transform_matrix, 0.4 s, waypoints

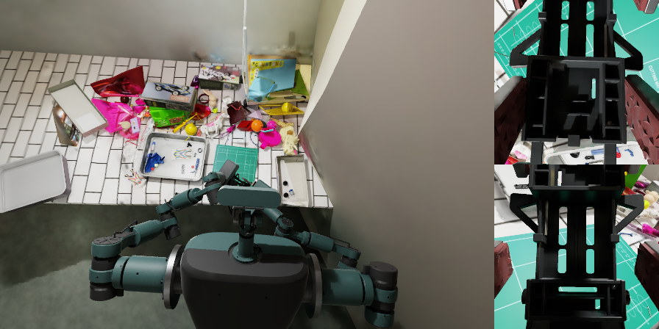R 369 36 148, 62 69 -38, 79 -53 31, 59. L 390 84 181, 29 -17 -94, -79 51 -34, 44. Camera 46 1 1324, 34 1 -94, 6 -100 1
right matrix: -0.015 0.788 0.616 0.369 0.492 -0.531 0.690 0.036 0.870 0.313 -0.380 0.148; gripper: 0.059
left matrix: -0.533 -0.794 0.292 0.390 -0.846 0.505 -0.170 0.084 -0.012 -0.338 -0.941 0.181; gripper: 0.044

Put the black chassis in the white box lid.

right matrix: -0.012 0.783 0.621 0.370 0.492 -0.536 0.686 0.037 0.871 0.314 -0.379 0.149; gripper: 0.000
left matrix: -0.533 -0.794 0.292 0.389 -0.846 0.505 -0.170 0.084 -0.012 -0.337 -0.941 0.181; gripper: 0.000
